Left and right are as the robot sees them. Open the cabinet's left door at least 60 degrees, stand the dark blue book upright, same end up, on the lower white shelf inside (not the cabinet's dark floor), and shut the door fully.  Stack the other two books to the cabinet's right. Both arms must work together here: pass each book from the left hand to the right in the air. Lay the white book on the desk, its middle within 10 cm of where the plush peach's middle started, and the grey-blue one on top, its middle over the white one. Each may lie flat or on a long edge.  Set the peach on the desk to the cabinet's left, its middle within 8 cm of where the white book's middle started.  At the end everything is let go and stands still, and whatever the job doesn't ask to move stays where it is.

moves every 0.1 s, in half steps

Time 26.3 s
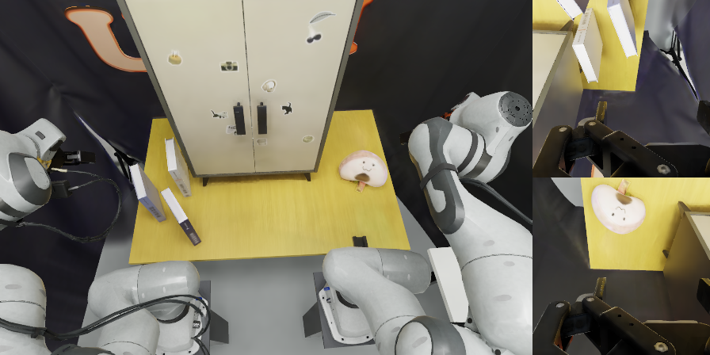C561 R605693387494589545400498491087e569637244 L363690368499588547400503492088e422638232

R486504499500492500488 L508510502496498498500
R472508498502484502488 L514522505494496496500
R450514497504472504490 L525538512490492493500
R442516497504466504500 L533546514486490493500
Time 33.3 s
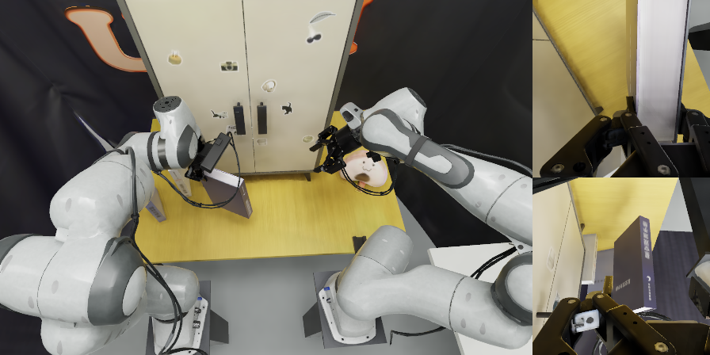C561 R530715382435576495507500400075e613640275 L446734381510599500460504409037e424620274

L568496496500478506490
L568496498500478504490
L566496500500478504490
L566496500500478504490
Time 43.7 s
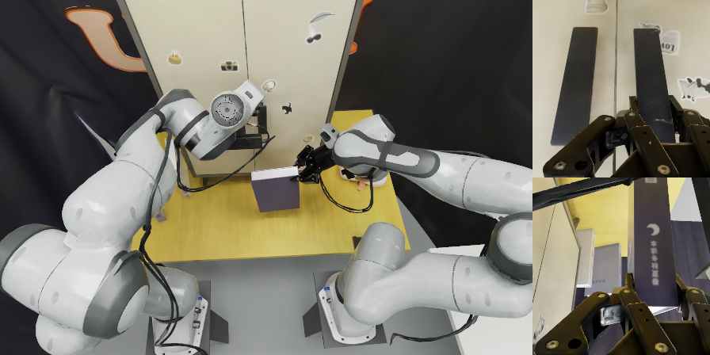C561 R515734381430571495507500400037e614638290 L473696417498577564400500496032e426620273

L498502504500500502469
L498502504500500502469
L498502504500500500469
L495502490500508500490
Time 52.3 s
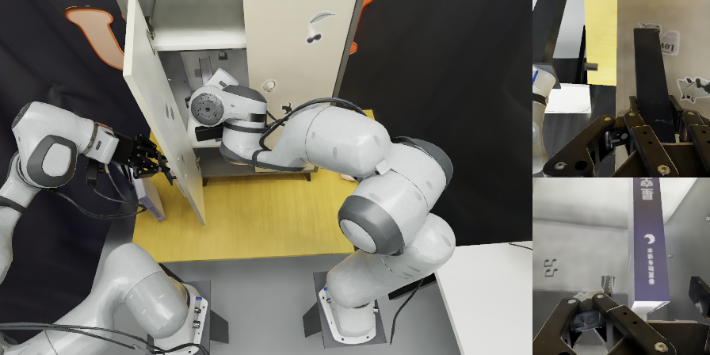C561 R452688426485566574402500481075e549621306 L424696368563576512481500598032e358670244

R510494465
R510494473
R509494477
R508492474
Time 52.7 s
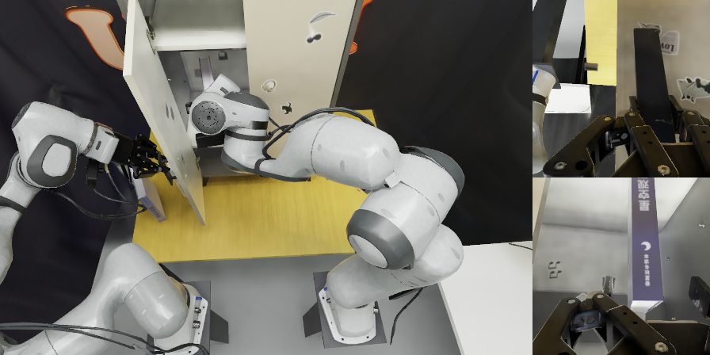C561 R453687420485566574402500481075e551620301 L424696368563576512481500598032e358670244

R507494478
R507496486
R507498488
R505496486
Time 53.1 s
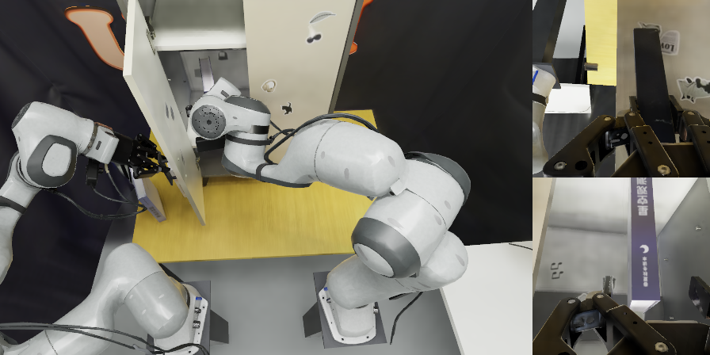C561 R454686417485566574402500481075e552620298 L424696368563576512481500598032e358670244

R507494484
R507494486
R504498492
R502500498
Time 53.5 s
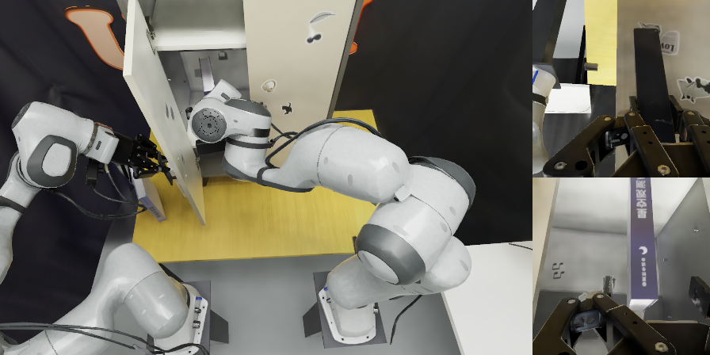C561 R455686415485566574402500481075e553619296 L424696368563576512481500598032e358670244

hold
hold
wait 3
R514506495494506502512
R525514487488512501512
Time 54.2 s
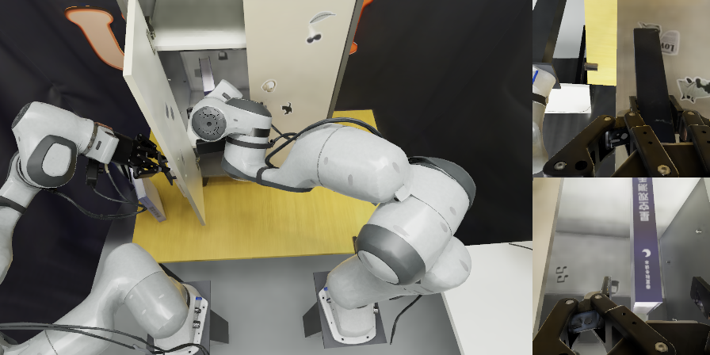C561 R457687414488568572401499484082e554619295 L424696368563576512481500598032e358670244

R543522479482518503510
R552526471478522505500
R560530471474522504500
R558530471474520504500
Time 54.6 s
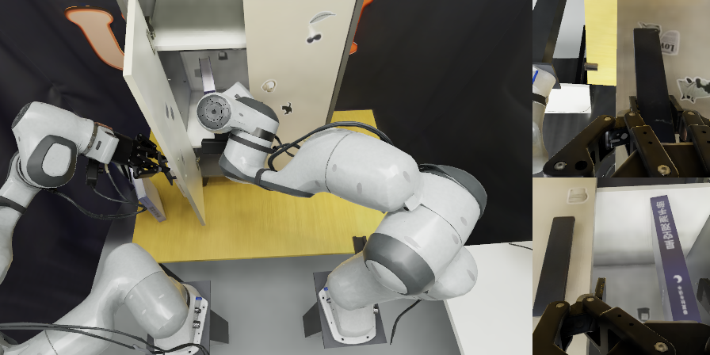C561 R466692410495578563400495499087e556619292 L424696368563576512481500598032e358670244

R558532473476518505500
R558532475478518505500
R559532477478518505500
R557530479478516505500
